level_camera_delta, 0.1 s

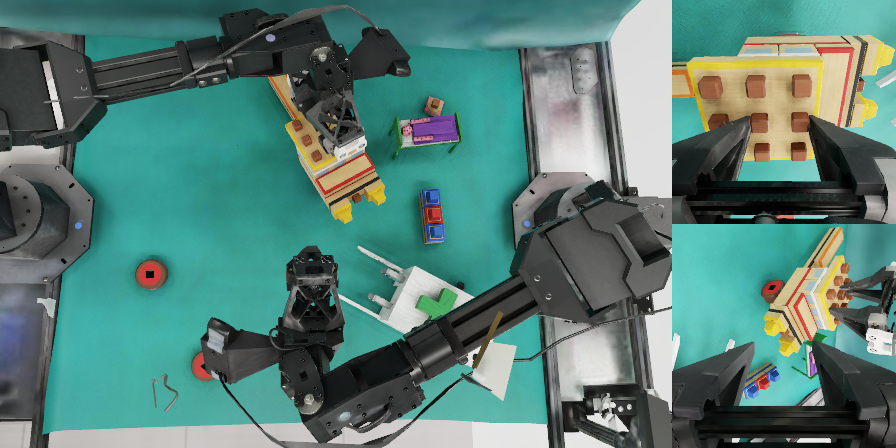R -5 604 49, -6 70 72, 1 -72 70, 48. L 21 675 263, 10 98 -18, 49 -20 -85, 45. Camera 826, 5 98 18, 100 -5 0

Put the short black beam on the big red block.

R500500500500500500499 L500513496499501502455
